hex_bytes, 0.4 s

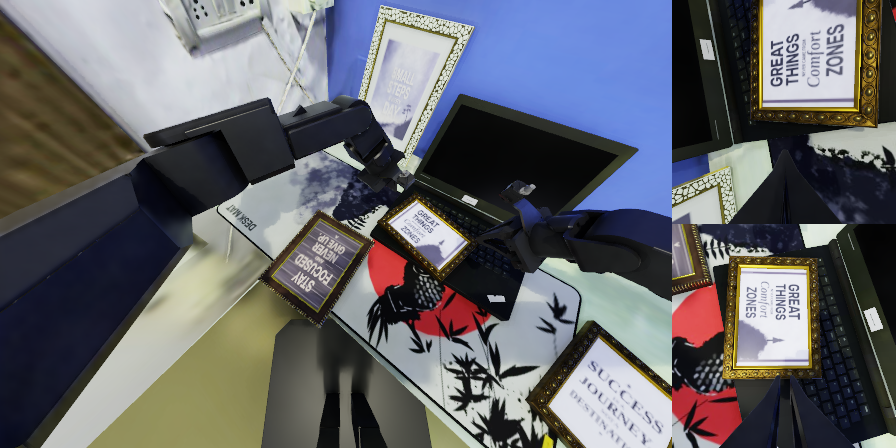R 301 372 180, -30 85 43, 79 -4 62, 9. L 145 407 344, 55 83 -6, -71 43 -56, 0. Base. Camera 494, -1 86 50, 100 1 0

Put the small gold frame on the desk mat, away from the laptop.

5D374189486B71F767FFF79E8AE90F7D28077D9FFF800800800
